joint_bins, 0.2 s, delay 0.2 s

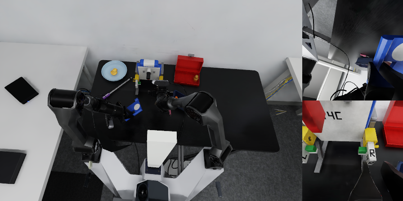R joints 51 122 -60 80 -38 -42, 386 -31 122, 80 1 -60, 1 -100 -1, 26. L joints -2 101 -22 -83 48 -46, 204 129 119, 9 -74 -67, 90 35 -26, 14. Camera -150 14 988, 46 1 -89, 5 -100 2

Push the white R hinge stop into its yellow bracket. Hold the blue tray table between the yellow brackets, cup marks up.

135 116 143 110 134 167 70 128 128 128 128 128 128 0
